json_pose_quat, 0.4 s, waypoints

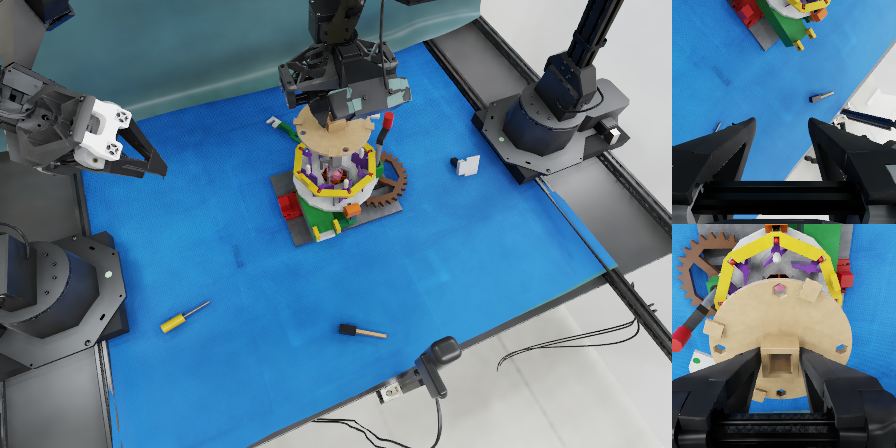R 36 -27 219, 1 2 -100, 4 100 2, 28. L -23 227 298, -6 -58 -81, -57 -64 51, 40. Camera -331 135 646, 42 -20 -89, -39 -92 2
{"right": {"position": [0.036, -0.027, 0.219], "rotation": [0.004, 0.021, 1.000, 0.011], "gripper": 0.028}, "left": {"position": [-0.023, 0.227, 0.298], "rotation": [0.302, 0.904, -0.295, 0.064], "gripper": 0.040}}

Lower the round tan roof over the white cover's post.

{"right": {"position": [0.031, -0.029, 0.195], "rotation": [0.001, 0.013, 1.000, 0.000], "gripper": 0.000}}
